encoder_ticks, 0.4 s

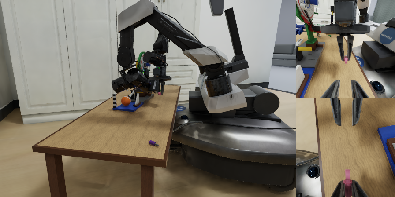R joints 59 137 -93 20 -2 -23, 220 97 383, -7 36 -93, 97 -19 -14, 11. L joints -2 125 -56 28 -56 110, 243 190 407, -25 -82 -51, -97 20 15, 19. Camera 76 1048 600, 21 -95 -25, -98 -21 0
2715,3609,990,2279,2028,1790,11,2024,3467,1414,2368,1415,3298,19

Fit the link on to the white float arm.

2721,3626,940,2301,2033,1802,0,2024,3467,1414,2368,1415,3298,19
